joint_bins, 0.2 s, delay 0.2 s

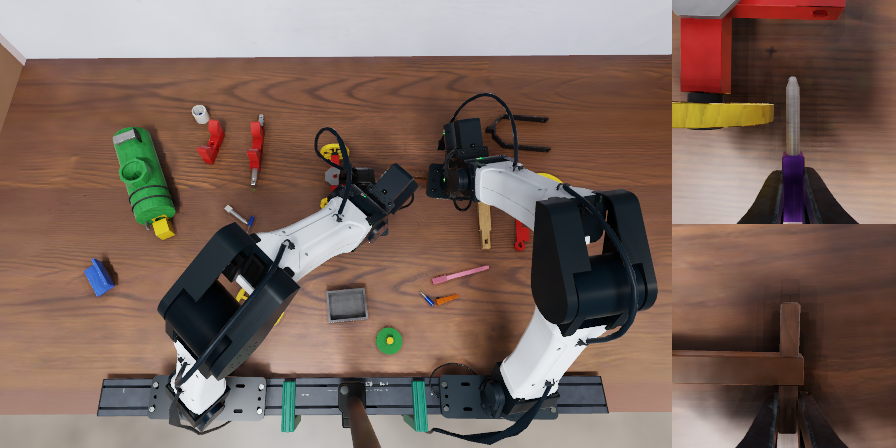R joints 9 115 65 -18 5 14, 422 -206 16, 38 -4 -92, -11 -99 0, 7. L joints -43 117 75 -33 -15 -45, 336 -12 46, 39 2 -92, 4 -100 -1, 9. Camera 56 27 794, 34 0 -94, 0 -100 0

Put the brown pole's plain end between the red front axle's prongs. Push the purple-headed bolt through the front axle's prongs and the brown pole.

128 128 128 128 128 128 0 129 129 130 127 128 129 0
